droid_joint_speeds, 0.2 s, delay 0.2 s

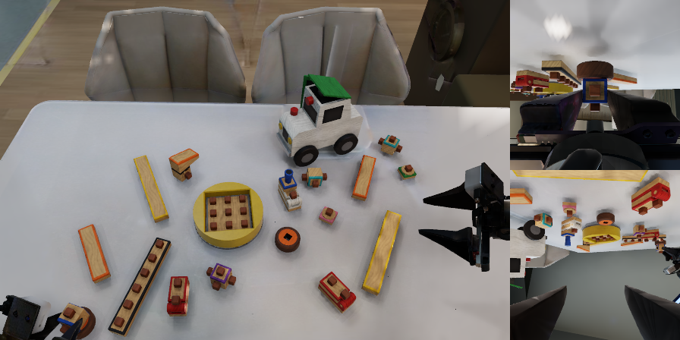R joints -38 124 57 -40 -64 -111, 313 -294 177, 43 80 -43, -88 48 1, 62. L joints 42 155 22 75 55 53, 253 312 54, 78 -37 -51, 43 90 0, 31. Camera 5 27 702, 64 -7 -76, -11 -99 0

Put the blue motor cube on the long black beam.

[0.00, 0.00, 0.00, 0.00, 0.00, 0.00, 0.25, -0.01, 0.02, 0.05, -0.06, -0.02, 0.00, 0.38]
